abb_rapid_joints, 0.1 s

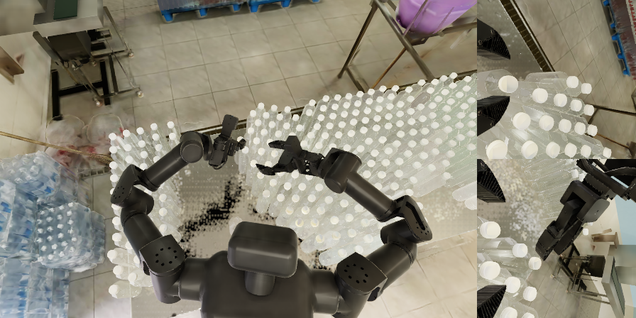R joints -62 -54 58 -118 -70 41 11, 489 -7 270, 37 79 -49, 91 -42 0, 105. L joints -64 44 -52 -107 113 52 61, 565 107 254, 68 -21 -71, -31 -95 -1, 50. Camera -15 53 1196, 46 3 -89, 9 -100 1
T_ROB_R: MoveAbsJ [-61.9,-54.3,58.4,-117.9,-69.9,40.7,10.6], vmax, fine, tool0;
T_ROB_R: g_MoveTo 105.2;
T_ROB_L: MoveAbsJ [-63.6,43.7,-51.9,-107.2,113.0,52.4,61.1], vmax, fine, tool0;
T_ROB_L: g_MoveTo 49.9;

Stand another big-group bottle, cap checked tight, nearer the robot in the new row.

T_ROB_L: MoveAbsJ [-63.8,42.6,-52.2,-107.0,113.1,52.0,62.0], vmax, fine, tool0;
T_ROB_L: g_MoveTo 50.3;
